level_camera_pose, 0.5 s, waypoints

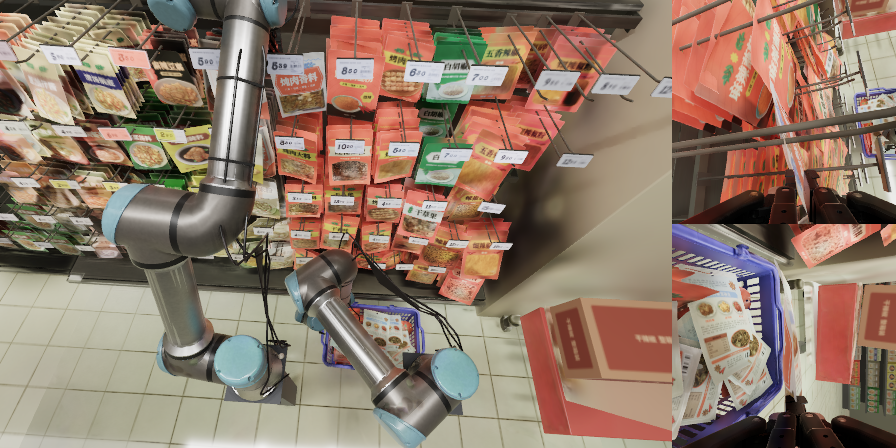R 155 1518 359, 89 41 -19, 40 -91 -8, 2. L -135 474 779, 40 89 21, -11 27 -96, 11. Camera 1941, 2 85 53, 100 -2 0
R539879340589541481540409492002 L466618445540589521489527404011

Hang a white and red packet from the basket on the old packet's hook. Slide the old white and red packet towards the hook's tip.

R539879340589541481540409492000 L466618442540590519489525404010
